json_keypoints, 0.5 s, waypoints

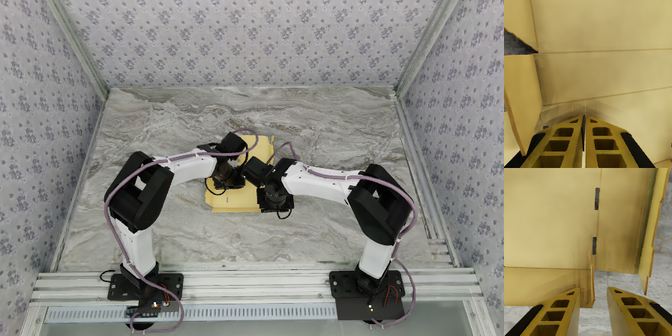R 222 -55 39, 15 0 -99, 4 -100 1, 23. L 314 58 15, 20 -26 -95, -6 -97 25, 0. Camera -186 15 942, 52 -1 -86, -1 -100 0
{"right": {"points": [204.2, -54.9, 157.2, 220.8, -33.8, 38.3, 222.4, -77.1, 38.7]}, "left": {"points": [290.4, 88.3, 128.5, 313.8, 47.9, 17.5, 315.1, 67.2, 12.5]}}

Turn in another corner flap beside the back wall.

{"right": {"points": [202.3, -68.9, 211.7, 220.6, -43.6, 93.3, 222.0, -93.0, 93.2]}, "left": {"points": [290.2, 88.3, 127.2, 312.3, 49.1, 15.5, 313.4, 68.5, 10.7]}}
